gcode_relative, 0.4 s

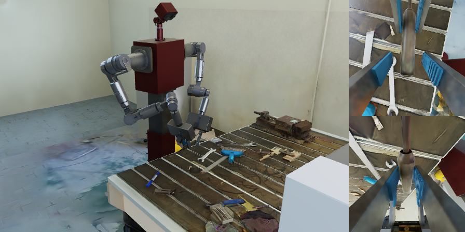R 260 -116 106, 1 44 -90, -100 3 0, 24. L 263 -53 104, 0 -49 -87, -100 0 0, 52. Base. Camera 1164 -1462 873, -56 76 -34, 81 59 0

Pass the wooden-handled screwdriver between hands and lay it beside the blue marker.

T1 G91 G1 X-11.4 Y-23.7 Z-1.5 A0.0 B0.3 C0.4 S11.9
T2 G91 G1 X4.7 Y51.7 Z50.7 A-0.1 B0.2 C4.0 S49.4
